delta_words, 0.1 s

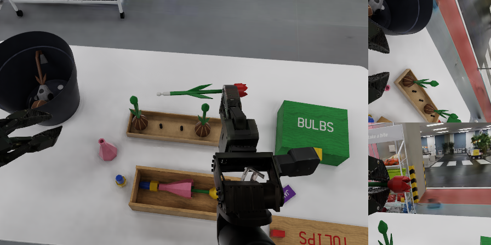R 87 582 352, -6 32 95, -5 95 -32, 8. L -290 649 308, 54 59 60, 71 6 -70, 33. Camera 831, 0 90 43, 100 0 0

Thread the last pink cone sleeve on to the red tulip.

R right 14 up 1 away 6 tipnear 2 cw 3 tipleft 10 close 4 L right 31 down 41 near 14 tipnear 5 cw 12 tipleft 3 close 2
